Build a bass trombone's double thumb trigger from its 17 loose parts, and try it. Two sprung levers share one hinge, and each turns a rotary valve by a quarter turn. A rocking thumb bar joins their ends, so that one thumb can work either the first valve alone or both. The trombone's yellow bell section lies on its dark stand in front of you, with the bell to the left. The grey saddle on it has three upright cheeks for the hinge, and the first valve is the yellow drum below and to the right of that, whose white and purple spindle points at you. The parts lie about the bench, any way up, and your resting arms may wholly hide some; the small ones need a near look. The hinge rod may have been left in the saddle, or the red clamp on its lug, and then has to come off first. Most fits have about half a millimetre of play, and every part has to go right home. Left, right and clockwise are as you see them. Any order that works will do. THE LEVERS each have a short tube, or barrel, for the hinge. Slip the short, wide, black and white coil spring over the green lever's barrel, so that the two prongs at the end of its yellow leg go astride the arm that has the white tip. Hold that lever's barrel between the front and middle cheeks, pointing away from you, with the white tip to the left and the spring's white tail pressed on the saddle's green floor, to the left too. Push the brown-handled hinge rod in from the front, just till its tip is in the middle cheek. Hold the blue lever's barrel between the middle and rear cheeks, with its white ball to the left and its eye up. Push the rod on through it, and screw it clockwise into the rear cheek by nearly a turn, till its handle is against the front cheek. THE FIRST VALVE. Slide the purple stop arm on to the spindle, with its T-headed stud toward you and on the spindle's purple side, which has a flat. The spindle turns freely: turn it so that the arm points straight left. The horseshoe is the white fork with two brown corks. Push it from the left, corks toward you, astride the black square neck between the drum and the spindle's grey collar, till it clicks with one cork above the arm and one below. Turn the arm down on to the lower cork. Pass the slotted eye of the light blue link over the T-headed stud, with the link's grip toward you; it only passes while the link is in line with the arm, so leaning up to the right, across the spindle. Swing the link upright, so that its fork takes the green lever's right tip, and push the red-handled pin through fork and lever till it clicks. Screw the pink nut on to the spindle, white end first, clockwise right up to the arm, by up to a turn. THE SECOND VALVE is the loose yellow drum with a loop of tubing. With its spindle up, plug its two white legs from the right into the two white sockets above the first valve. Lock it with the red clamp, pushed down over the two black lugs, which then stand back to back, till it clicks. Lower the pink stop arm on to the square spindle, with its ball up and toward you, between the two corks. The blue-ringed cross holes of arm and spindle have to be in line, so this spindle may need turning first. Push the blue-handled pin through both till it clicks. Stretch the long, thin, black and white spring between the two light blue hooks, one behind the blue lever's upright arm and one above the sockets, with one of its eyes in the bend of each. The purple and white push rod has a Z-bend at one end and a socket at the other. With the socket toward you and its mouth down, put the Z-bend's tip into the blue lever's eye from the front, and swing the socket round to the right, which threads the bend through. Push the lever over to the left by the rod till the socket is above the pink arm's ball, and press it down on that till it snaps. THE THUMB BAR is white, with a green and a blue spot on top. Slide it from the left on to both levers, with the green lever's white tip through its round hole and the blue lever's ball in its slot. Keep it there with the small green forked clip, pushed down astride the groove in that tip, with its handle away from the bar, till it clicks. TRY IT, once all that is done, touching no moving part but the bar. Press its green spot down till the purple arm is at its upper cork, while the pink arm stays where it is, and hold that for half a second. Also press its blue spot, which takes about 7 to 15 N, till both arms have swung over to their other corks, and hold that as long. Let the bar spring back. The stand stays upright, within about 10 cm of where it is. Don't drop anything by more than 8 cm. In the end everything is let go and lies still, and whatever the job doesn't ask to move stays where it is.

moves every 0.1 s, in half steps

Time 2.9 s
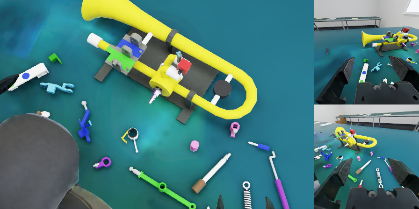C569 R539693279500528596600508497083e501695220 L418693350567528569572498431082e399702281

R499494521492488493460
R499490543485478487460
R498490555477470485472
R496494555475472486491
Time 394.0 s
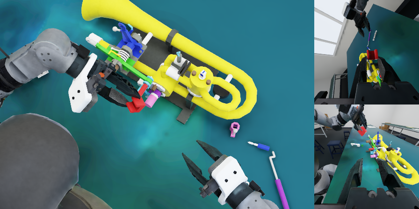C569 R514687300435517574574494567032e522685226 L489680320579550465440574470023e414679323

R504496500 L522514531540502518490
R503496501 L521514532543502519490
L521514532543502519490
L521514532543502519490
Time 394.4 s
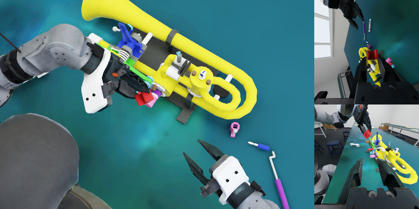C569 R515687301435516575575494566032e522685226 L493682324572566477431572491023e420674327

L521512532542502517490e526458512
L521510534542502517490e523456511
L521512534542502517490
L521512534542500517490
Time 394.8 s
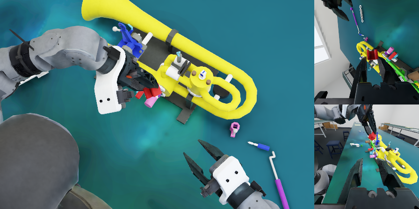C569 R515687301436516575575494566032e522685226 L497684328564577493424564511023e426667328

L521510534542502517490
L521506537545502518490
L521504537545502518490
L521504537544500516490e529462499
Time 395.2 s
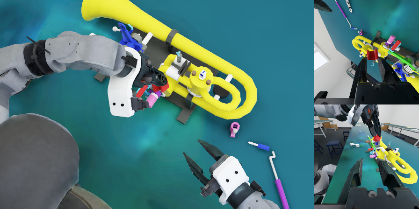C569 R515687301435516575575494566032e522685226 L501686332555583511419550529023e432663329

L521504537544500516490e530462496
L521506537544500516490
L521506538544500516490
L521500538546502515490
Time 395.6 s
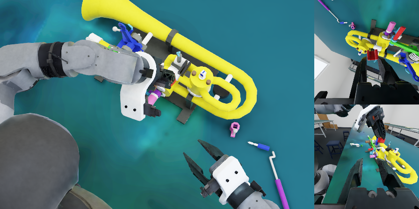C569 R515687301435516575575494566032e522685226 L505689337547583530416532543023e438658328

L521498538545502513490
L521496538545500513490
L522496540546500515490
L523498542543500514490
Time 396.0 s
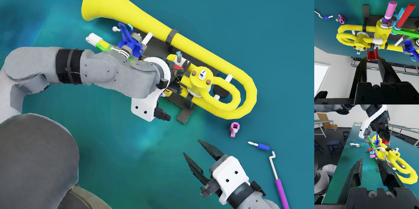C569 R515687301435516575575494566032e522685226 L509690341541577549415512552023e445656326

L520502544537500511490
L516500541530500507490
L513498534520498504490e515488490
L512498528513498500490
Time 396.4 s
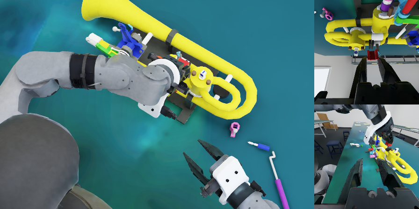C569 R515687301435516575575494566032e522685226 L512693346538572558416500554023e449656324

L508498525508496498490
L508498521505496497490
L506496521505496497490
L505496520
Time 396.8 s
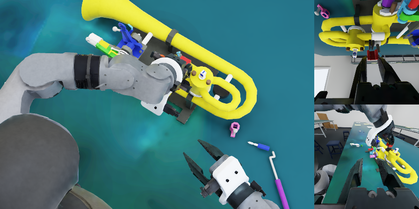C569 R515687301435516575575494566032e522685226 L513694348537571559416500554023e450656323

L505498520
L506498517
L503494514
L502492513
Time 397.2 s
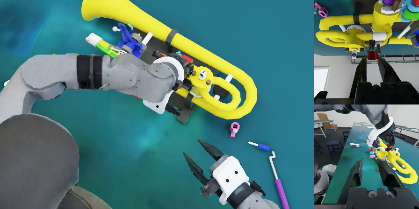C569 R515687301435516575575494566032e522685226 L514695349537571559416500554023e451656323

L501490511
L499490512
L500490509
L500490509
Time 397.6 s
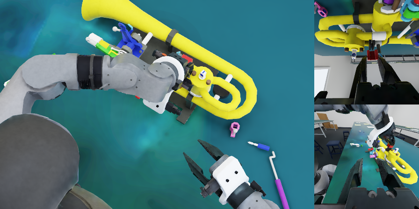C569 R515687301435516575575494566032e522685226 L514695349537571560416499554023e451656323

L500492509
L501492506
L500494504
L501494502
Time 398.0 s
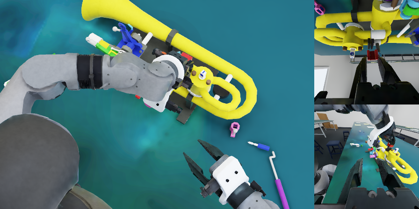C569 R515687301435516575575494566032e522685226 L513695350537570561415499553023e451656322

L500496500
hold
hold
hold
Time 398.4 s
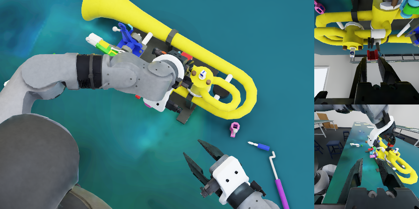C569 R515687301435516575575494566032e522685226 L513694350537570561415499553023e451656323

hold
L494498492483498497490
L488498481466496495490
L483500470454494494490
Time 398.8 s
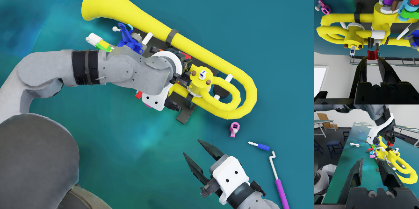C569 R515687301435516575575494566032e522685226 L512693349538575554414507551023e449655323

L482500464452494493490
L481500462450494494490
L481502462450496494490
L483502462450496494490
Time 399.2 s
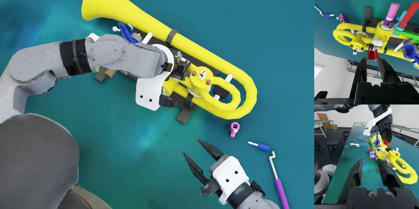C569 R515687301435516575575494566032e522685226 L509692344539586534412523542023e446655325

L481502462450496494490
L483500462447496493490
L481498462449494492490
L483496462449494492490
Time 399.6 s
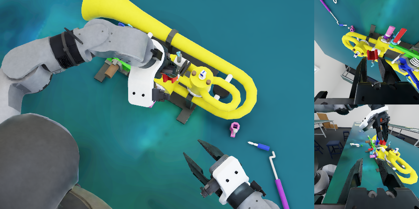C569 R515687301435516575575494566032e522685226 L505692339541590511412537529023e443657326

L482496460450494489490
L484494459449494488490
L481492462451494487490
L485490461453494486490
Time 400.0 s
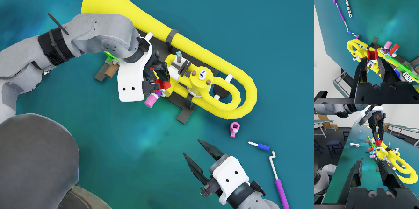C569 R515687301435516575575494566032e522685226 L501691334547587489413548511023e437660328

L485490461453494486490
L485488461453492483490e458512505
L484486459453492481490e453512504
L482490460453490481490
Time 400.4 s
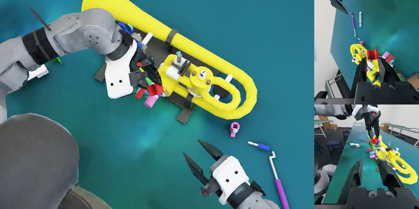C569 R515687301435516575575494566032e522685226 L498689330557577472418557490023e430663329

L483492457453492481490
L485486461454490480490
L486480462453490479490
L486480462453490479490
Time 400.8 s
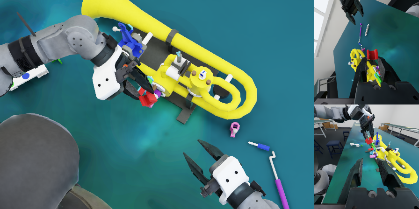C569 R515687301435516575575494566032e522685226 L494688325567562459426559468023e421668328

L487480464455490478490
L487480464455490478490
L487480466455490478490
L487480466455490478490
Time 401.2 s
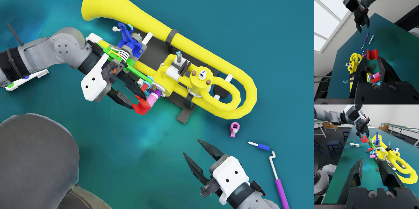C569 R515687301435516575575494566032e522685226 L491687320576543451436556448023e414672325

L488480468455490478490
L487480469455490478490
L487478469456490475490
L487478470456490475490
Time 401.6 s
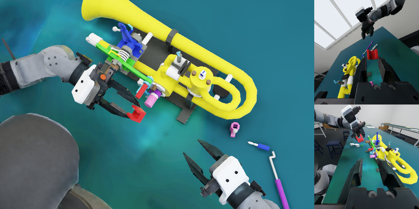C569 R515687301435516575575494566032e522685226 L489685316584521450447546429023e408677321

L488478472454490476490
L488480477455490478490
L487480479454490480490
L488482481454490480490
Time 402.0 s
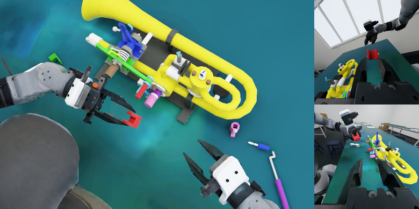C569 R515687301435516575575494566032e522685226 L487684313589500454457531416023e404682317

L488484481453490481490
L488486481453492481490
L488486481451494482490
L490488485451494482490
